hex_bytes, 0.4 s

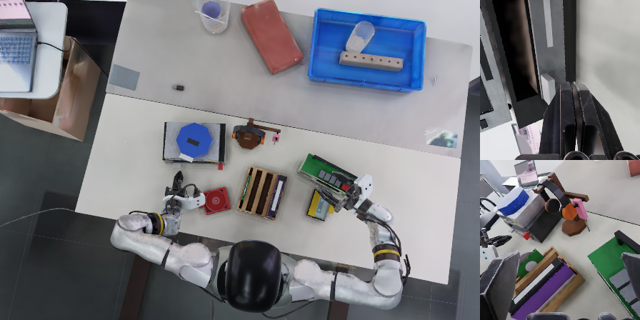R 242 1151 129, -73 30 61, 67 49 56, 78. L -187 1301 168, 6 51 86, -6 86 -50, 0. Camera 1333, 0 99 16, 100 0 0

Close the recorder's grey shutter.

80080080080080080008577181182B8287877B2FFF
